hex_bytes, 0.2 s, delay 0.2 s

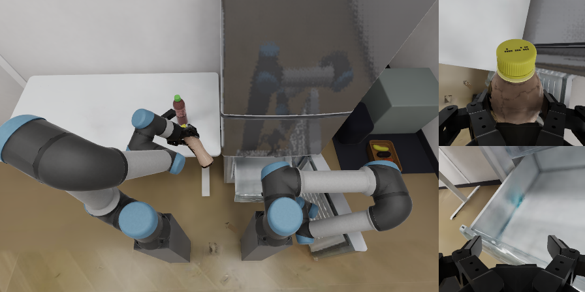R 286 1402 470, -68 50 54, 74 45 50, 85. L -128 958 566, 54 82 18, 79 -57 22, 61. Camera 1560, 0 87 49, 100 0 0

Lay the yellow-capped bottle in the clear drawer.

85F7C07D28008008000037C97DB7E78017C4780C0A
